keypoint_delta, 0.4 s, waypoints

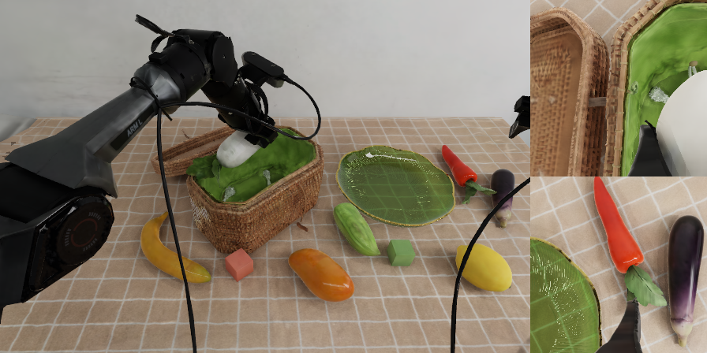R 477 323 465, 13 87 48, 93 6 -37, 71. L -13 350 503, 29 85 45, 70 13 -70, 47. Camera 516, 1 67 74, 100 -1 0

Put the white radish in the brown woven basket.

R532541539502509485492508483 L523542517468498519533511458
